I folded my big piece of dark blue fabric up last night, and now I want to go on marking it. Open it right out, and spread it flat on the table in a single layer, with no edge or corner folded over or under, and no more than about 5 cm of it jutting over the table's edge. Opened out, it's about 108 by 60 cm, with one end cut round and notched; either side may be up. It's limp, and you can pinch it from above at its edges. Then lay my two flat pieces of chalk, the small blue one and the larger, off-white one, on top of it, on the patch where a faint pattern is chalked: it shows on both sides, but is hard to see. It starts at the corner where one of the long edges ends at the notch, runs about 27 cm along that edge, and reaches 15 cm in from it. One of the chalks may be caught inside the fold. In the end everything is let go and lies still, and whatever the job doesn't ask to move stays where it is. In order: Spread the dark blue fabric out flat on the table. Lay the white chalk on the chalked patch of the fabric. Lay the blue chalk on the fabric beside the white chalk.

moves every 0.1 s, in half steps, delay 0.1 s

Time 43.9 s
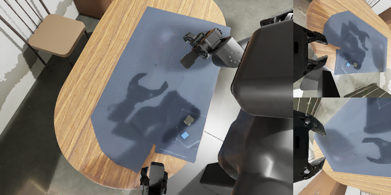C567 R560698402500585553427463558088e636631371 L507720257506585552599501487050e540623159

L468496457500482498505
L489500478500492500500
L497502492
L501504496
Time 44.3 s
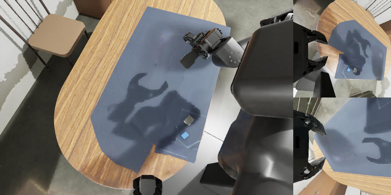C567 R560698402500585553427463558088e636631371 L501719250501584554600500498054e547619158

L499502496
L499502496
hold
hold
hold
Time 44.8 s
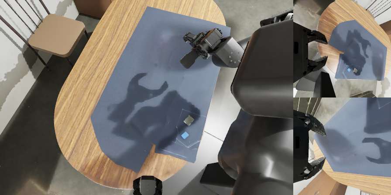C567 R560698402500585553427463558088e636631371 L501719249501585553600500498054e547619158

hold
hold
hold
hold
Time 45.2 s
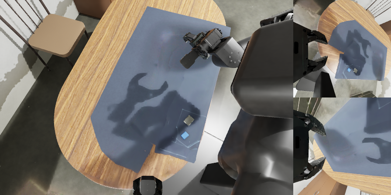C567 R560698402500585553427463558088e636631371 L501719249501585553600500498054e547619158

hold
hold
hold
hold
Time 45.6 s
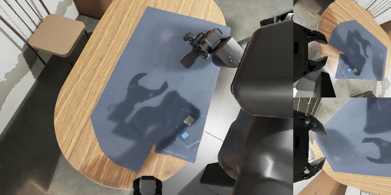C567 R560698402500585553427463558088e636631371 L501719249501585553600500498054e547619158

hold
hold
hold
hold
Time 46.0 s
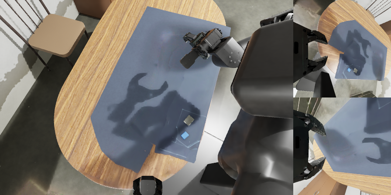C567 R560698402500585553427463558088e636631371 L501719249501585553600500498054e547619158

done
